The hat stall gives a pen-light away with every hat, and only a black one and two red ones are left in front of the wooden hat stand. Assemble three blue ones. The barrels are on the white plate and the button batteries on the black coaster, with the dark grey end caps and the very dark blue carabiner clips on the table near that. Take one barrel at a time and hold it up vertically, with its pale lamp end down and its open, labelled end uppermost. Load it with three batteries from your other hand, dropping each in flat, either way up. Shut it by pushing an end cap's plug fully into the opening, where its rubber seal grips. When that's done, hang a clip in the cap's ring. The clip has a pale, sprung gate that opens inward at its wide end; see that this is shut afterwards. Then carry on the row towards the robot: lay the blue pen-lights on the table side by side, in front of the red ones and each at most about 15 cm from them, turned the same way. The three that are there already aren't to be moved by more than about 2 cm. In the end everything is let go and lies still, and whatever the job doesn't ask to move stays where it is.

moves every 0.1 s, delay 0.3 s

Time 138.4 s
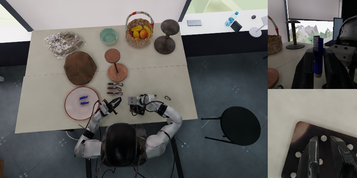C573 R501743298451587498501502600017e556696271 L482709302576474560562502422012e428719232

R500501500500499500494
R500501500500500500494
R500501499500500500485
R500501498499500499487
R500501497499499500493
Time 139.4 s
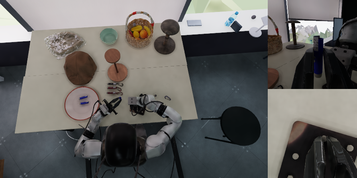C573 R501744299452588499501501600007e555695271 L482709302576474560562502422012e428719232

hold
R499483500
R498464501500499500493
R493446505501496501493
R488438509502494501493
R486438508501493501493
R486439508500493501493
R486440508500493502493
R486439509500492502493
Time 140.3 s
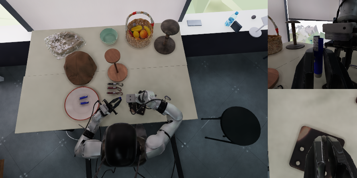C573 R498725300453588496494502600007e553686276 L482709302576474560562502422012e428719232

R483450507500494501493
R479460506500495501493
R476481503
R476495503
R485500503
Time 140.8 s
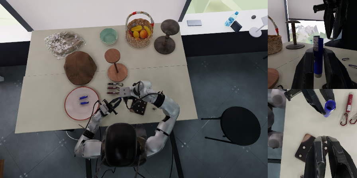C573 R492703301454588488482503598007e546674281 L482709302576474560562502422012e428719232

R493497504503501501493e497494500
R499494506503501501493e501492498
R498494504503500502493
R498494504503501502493
R498493503503501502493
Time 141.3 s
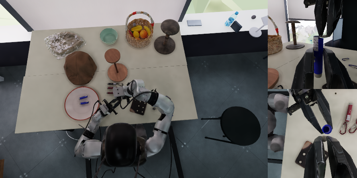C573 R485703300455588487480505598007e540672283 L482709302576474560562502422012e428719232

R498494502
R499496502
R499498501
R499498500
R500499500
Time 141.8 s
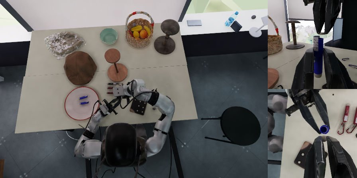C573 R485702301453588489481503598007e540671283 L482709302576474560562502422012e428719232

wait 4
R497501500
R495503499
R494503498
R494503498
R493504498
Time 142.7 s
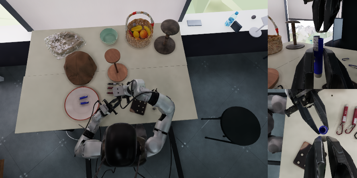C573 R484701301453588490481502598007e540671283 L482709302576474560562502422012e428719232

R494504498
R497503498
R499502499
R500502499
hold
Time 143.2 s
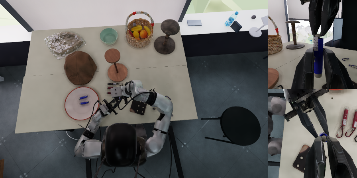C573 R482702301453588490482501598007e538671284 L482709302576474560562502422012e428719232

R499502499
hold
hold
hold
hold
R500500500500500500514
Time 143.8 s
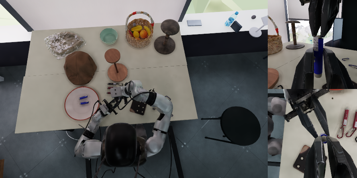C573 R482702301453588490481502598007e538671284 L482709302576474560562502422012e428719232

R500500500500500500511
R500500500500500500508
hold
hold
hold
R516497503
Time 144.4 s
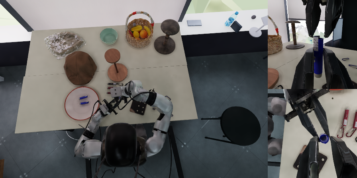C573 R482702301453588490482502598017e539672284 L482709302576474560562502422012e428719232

R532494506
R536513508500503500500
R529535508500505499500
R523549507501506499500
R522549509503506499500
R522549510503506499500
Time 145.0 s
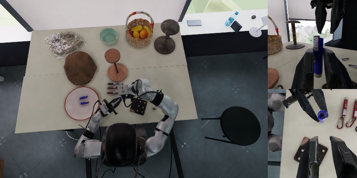C573 R491705303452587490485504599017e545673281 L482709302576474560562502422012e428719232

R522549511503507500500
R521546510503506500500
R520543510503506499500
R515534508503503499500
R511529505
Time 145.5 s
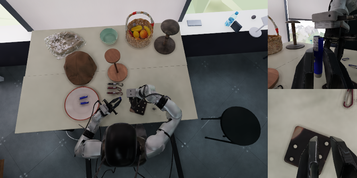C573 R501728305451587494496505600017e553686276 L482709302576474560562502422012e428719232

R505516502
R502507501
hold
hold
hold
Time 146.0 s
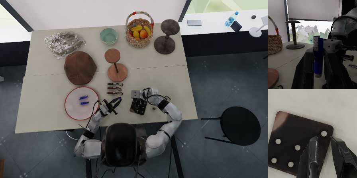C573 R506741308451587498501503600017e555692273 L482709302576474560562502422012e428719232

hold
R498503500
R496505500
R495507500
R496507500
R498507500
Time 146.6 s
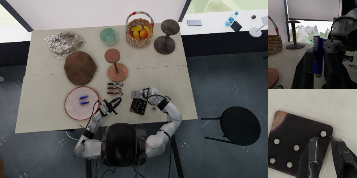C573 R506741308452588499501502600017e555692274 L482709302576474560562502422012e428719232

R499507500
R500505500
R500503500
R501501500500500500494
R501501500500500500494
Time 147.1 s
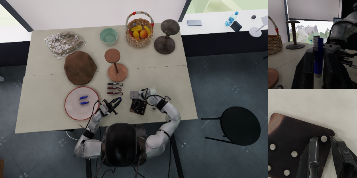C573 R504744308452588499501502600017e553694274 L482709302576474560562502422012e428719232

R501501499499500500484
R501501499499500500487
R501501499499500500493
R500501499499500500493
R500501499499500500493
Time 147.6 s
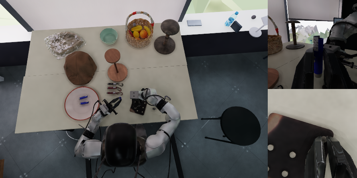C573 R504744308451587499501501600007e553694274 L482709302576474560562502422012e428719232

hold
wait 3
R499482499
R497464498
R490446497501496500493
R483438496502493502493
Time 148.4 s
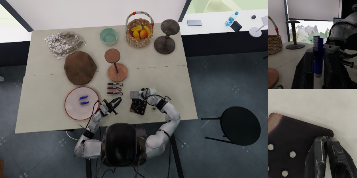C573 R505744308452588498501503600007e553692275 L482709302576474560562502422012e428719232

R480438493501492501493
R481439492500492501493
R481439492500492501493
R480440492500492502493
R478450493500494502493
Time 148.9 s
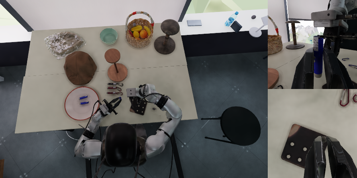C573 R499719306454588495492502600007e551681278 L482709302576474560562502422012e428719232

R475461493499495502493
R474481494
R474495496
R483500499
R492497501
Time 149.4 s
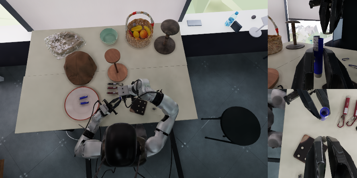C573 R490702302454588489481503598007e544671281 L482709302576474560562502422012e428719232

R498495503
R498495502
R498495502
R498495502
R499496502
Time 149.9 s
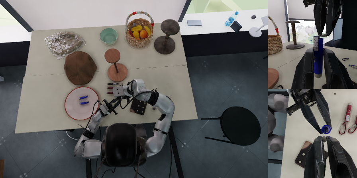C573 R485702301454588487481504598007e540671283 L482709302576474560562502422012e428719232

R499497501
R500498501
hold
hold
hold
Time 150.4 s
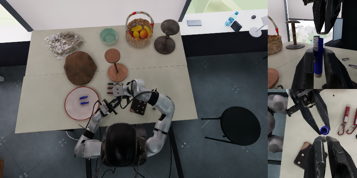C573 R485701301453587488481503598007e540671283 L482709302576474560562502422012e428719232

hold
R497501500
R494502499
R494502499
R494502499
R493502499
R493502499
R496502499
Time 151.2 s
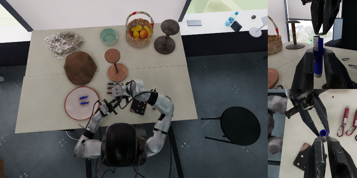C573 R483702301453587489481502598007e539671283 L482709302576474560562502422012e428719232

hold
hold
hold
hold
hold
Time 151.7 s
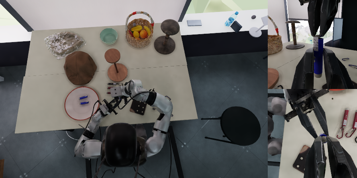C573 R482702301453587489481502598007e538671284 L482709302576474560562502422012e428719232

hold
R500500500500500499514
R500500500500500500511
R501500500500500500508
hold
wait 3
